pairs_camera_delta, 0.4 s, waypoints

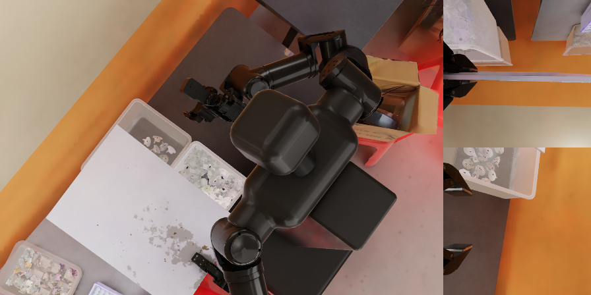R -87 -137 1863, -51 -14 85, 47 -87 14, 70. L -73 331 1805, -80 -59 6, 3 -14 -99, 9. Camera 2018, 0 -15 -99

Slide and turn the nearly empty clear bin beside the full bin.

R: position x=+48 y=-20 z=-2 rotation rx=+0.8 ry=-2.8 rz=-3.4 grip=+22 | L: position x=+28 y=-32 z=+9 rotation rx=+0.4 ry=+0.3 rz=+0.0 grip=-9
